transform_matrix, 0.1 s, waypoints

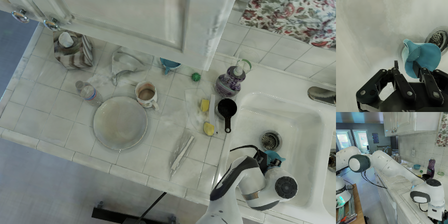R 557 -601 77, 17 -18 -97, 90 -38 23, 39. Camera 489 -162 1191, 22 4 -97, 19 -98 0
matrix: 0.406 0.898 0.171 0.557 0.908 -0.376 -0.183 -0.601 -0.100 0.229 -0.968 0.077; gripper: 0.039

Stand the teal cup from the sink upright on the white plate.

matrix: 0.412 0.894 0.176 0.561 0.905 -0.381 -0.189 -0.605 -0.102 0.237 -0.966 0.066
